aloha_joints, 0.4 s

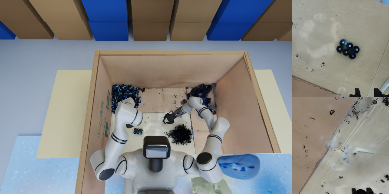R joints 44 89 -127 -53 -77 -75 246, 296 -122 75, -21 51 -83, -84 -53 -12, 23. L joints -131 -91 65 -96 130 33 4, 300 155 150, 0 1 -100, -37 93 1, 32. Camera 40 57 1237, 37 -2 -93, -1 -100 2
[-2.288, -1.594, 1.127, -1.682, 2.266, 0.584, 0.077, 0.51, 0.775, 1.557, -2.215, -0.926, -1.346, -1.318, 4.288, 0.37]

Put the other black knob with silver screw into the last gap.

[-2.288, -1.594, 1.127, -1.682, 2.266, 0.584, 0.077, 0.51, 0.550, 1.541, -2.165, -1.245, -1.405, -1.168, 3.651, 0.00]
